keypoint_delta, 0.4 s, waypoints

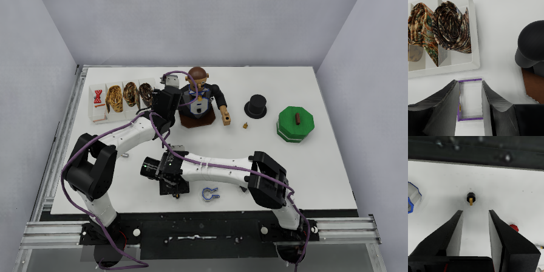R -81 901 299, -7 96 28, -99 -4 -11, 37. L -147 825 613, -20 45 87, 96 25 10, 27. Camera 962, 2 87 50, 100 -3 0

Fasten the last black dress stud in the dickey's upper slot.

R503501498505499496513503498 L500500500504502500496499499
